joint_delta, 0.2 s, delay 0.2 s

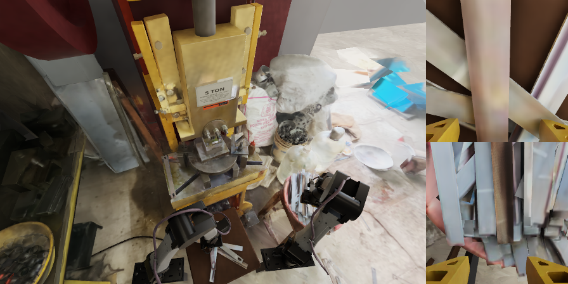R joints -44 115 57 -28 1 -18, 236 -503 652, 5 -5 -100, -43 -90 2, 38. L joints -64 125 40 -6 1 -67, 109 49 570, -1 0 -100, 5 -100 0, 54. Camera -64 29 1603, 64 -4 -77, -9 -100 -3

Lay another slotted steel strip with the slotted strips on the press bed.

L501512502501499501446
